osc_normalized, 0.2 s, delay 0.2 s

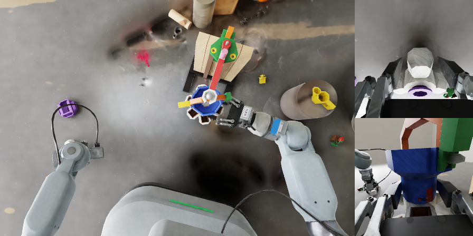R 395 33 289, 14 99 1, 99 -14 1, 58. L 91 508 25, -11 32 -94, -95 -32 0, 61. Camera 289 69 967, 5 7 -100, 23 -97 -5

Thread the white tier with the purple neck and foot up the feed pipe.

[0.000, 0.000, 0.000, 0.000, 0.000, 0.000, 0.66, 0.001, -0.001, 0.000, -0.002, -0.003, 0.000, 0.83]
